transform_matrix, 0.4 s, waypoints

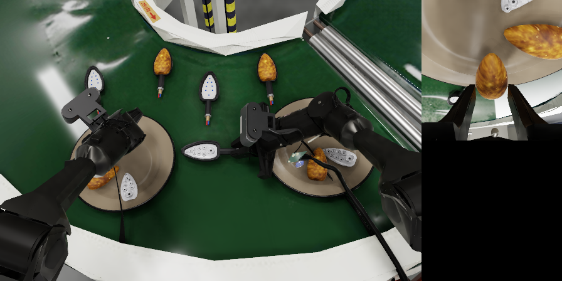R 394 39 28, 1 77 -63, -100 1 0, 14. L 408 322 63, 37 48 -79, -75 66 4, 40. Camera -12 -6 856, 46 10 -88, 4 -99 -10
right matrix: -0.002 -1.000 0.007 0.394 -0.632 0.007 0.775 0.039 -0.775 -0.002 -0.632 0.028; gripper: 0.014
left matrix: -0.542 -0.752 0.375 0.408 -0.583 0.658 0.477 0.322 -0.606 0.040 -0.795 0.063; gripper: 0.040

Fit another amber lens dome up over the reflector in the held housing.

right matrix: -0.017 -1.000 0.012 0.394 -0.634 0.020 0.773 0.038 -0.773 0.005 -0.635 0.025; gripper: 0.000
left matrix: -0.920 -0.179 0.349 0.410 -0.101 0.968 0.230 0.255 -0.379 0.177 -0.909 0.094; gripper: 0.027
